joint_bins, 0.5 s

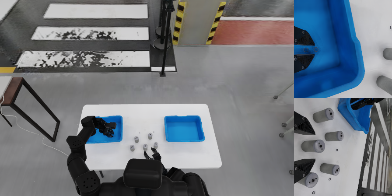R joints 18 -34 38 -121 -20 19 -22, 349 -39 89, 79 38 -48, 43 -90 0, 50. L joints -63 36 -90 -43 12 -12 -60, 508 269 26, -5 -34 -94, -99 17 0, 19. Camera -91 -1 1458, 56 -2 -83, -1 -100 1

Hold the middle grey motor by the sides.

130 133 130 136 131 118 126 122 128 128 128 128 128 128 128 48
